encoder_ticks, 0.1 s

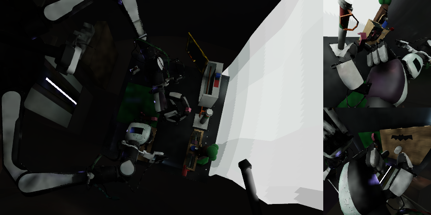R joints -22 -59 78 -102 62 3, 395 -151 72, -17 0 -99, -1 -100 1, 28, tips 19 99 73, 20 46 77, 16 74 8, 35 72 0, 52 73 -14. L joints 30 -77 75 42 -29 126, 554 6 136, 86 -6 -51, -4 -100 5, 22, tips 33 -93 68, 30 -43 69, 21 -72 11, 36 -69 -3, 50 -67 -14. Camera 531 -268 1162, -7 25 -97, 97 26 0
1800,1380,2932,888,2753,2083,28,19,99,73,20,46,77,16,74,8,35,72,0,52,73,-14,2388,1177,2901,2524,1718,3484,22,33,-93,68,30,-43,69,21,-72,11,36,-69,-3,50,-67,-14

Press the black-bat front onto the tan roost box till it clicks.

1800,1380,2932,888,2753,2083,34,19,98,73,20,46,77,16,74,8,35,72,0,52,73,-14,2400,1153,2928,2468,1722,3562,0,33,-93,68,30,-43,69,21,-72,12,36,-69,-3,50,-67,-14
